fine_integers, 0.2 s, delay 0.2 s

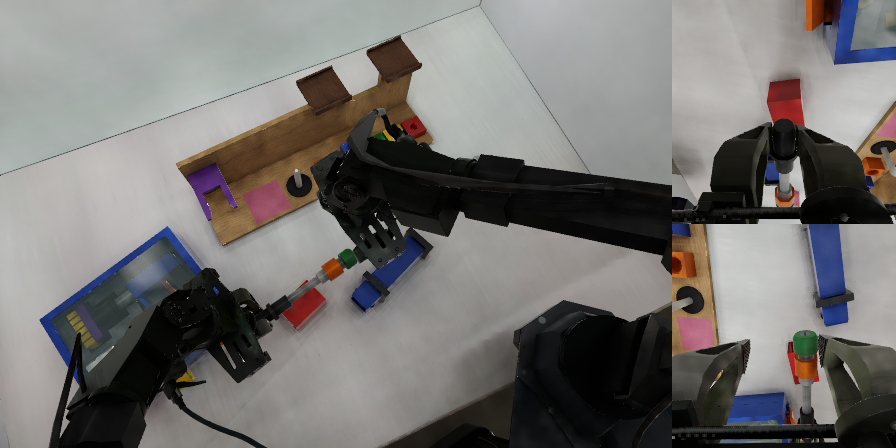R 323 -108 185, 8 -3 -100, -100 -1 -8, 56. L 290 67 125, -1 -36 -93, 100 7 -4, 20. Camera 153 15 763, 31 -17 -94, -51 -86 -1
32303,-10775,18523,-22052,21842,-1142,5637,29046,6699,12544,19558,21072,-3997,1962

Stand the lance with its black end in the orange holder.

33438,-9438,19773,-21637,22419,-573,4798,31684,5369,14084,20097,20651,-3713,0
